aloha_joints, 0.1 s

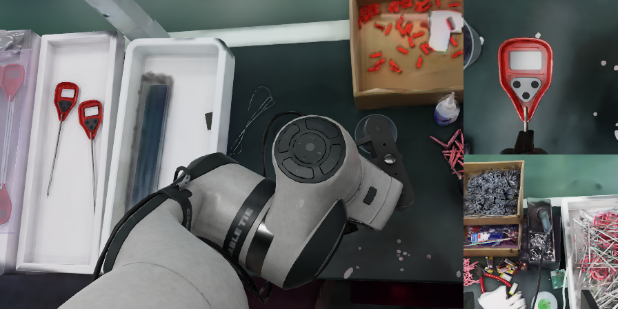R joints -2 -64 -10 -162 -6 128 -5, 353 -369 404, 49 0 -87, -3 -100 -2, 89. L joints -20 6 -5 -152 2 158 44, 384 125 74, 0 0 -100, -95 -31 0, 2. Camera 261 51 985, 20 25 -95, 4 -97 -25
[-0.353, 0.101, -0.080, -2.650, 0.038, 2.751, 0.773, 0.03, -0.034, -1.111, -0.179, -2.832, -0.105, 2.233, -0.093, 1.00]

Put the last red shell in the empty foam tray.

[-0.346, 0.100, -0.088, -2.646, 0.025, 2.740, 0.790, 0.00, -0.034, -1.111, -0.179, -2.832, -0.105, 2.233, -0.093, 1.00]
